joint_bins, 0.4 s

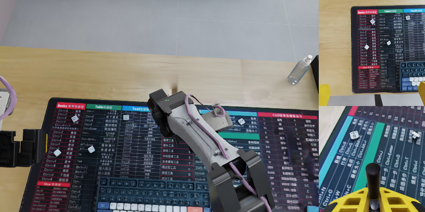R joints 31 134 109 -78 45 108, 411 -141 77, 23 -68 -69, -95 -31 -1, 9. L joints 13 76 97 -84 7 11, 271 291 313, 47 -2 -88, 0 -100 2, 94. Camera 75 0 852, 47 2 -88, 6 -100 1

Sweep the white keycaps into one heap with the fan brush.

142 127 129 128 128 126 0 128 128 128 128 128 128 255
